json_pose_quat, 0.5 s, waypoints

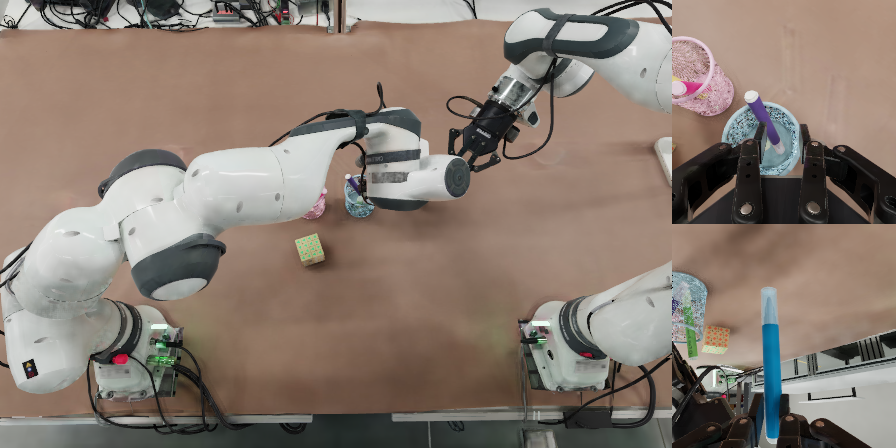R 322 -241 226, -67 55 -50, -64 -77 0, 14. L 364 -57 124, 41 36 -84, 65 -76 0, 32. Camera -95 25 1038, 35 0 -94, -1 -100 -1
{"right": {"position": [0.322, -0.241, 0.226], "rotation": [0.171, -0.815, 0.291, 0.471], "gripper": 0.014}, "left": {"position": [0.364, -0.057, 0.124], "rotation": [0.100, -0.899, -0.334, -0.264], "gripper": 0.032}}

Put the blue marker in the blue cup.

{"right": {"position": [0.322, -0.228, 0.226], "rotation": [0.170, -0.815, 0.291, 0.471], "gripper": 0.000}, "left": {"position": [0.363, -0.046, 0.165], "rotation": [0.102, -0.900, -0.332, -0.263], "gripper": 0.072}}
